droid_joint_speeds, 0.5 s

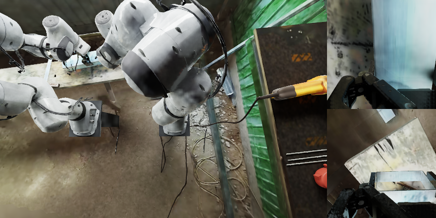R joints 30 0 12 -149 -1 149 -23, 323 7 97, 0 -1 -100, -90 43 0, 76. L joints -58 -3 55 -165 9 163 65, 348 257 45, 0 1 -100, 98 20 0, 77. Camera -96 -218 946, 12 0 -99, 0 -100 0

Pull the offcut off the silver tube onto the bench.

[-0.07, -0.14, -0.05, -0.18, 0.05, 0.04, 0.19, 0.59, -0.23, 0.21, -0.24, 0.20, -0.49, -0.09, -0.13, 0.59]
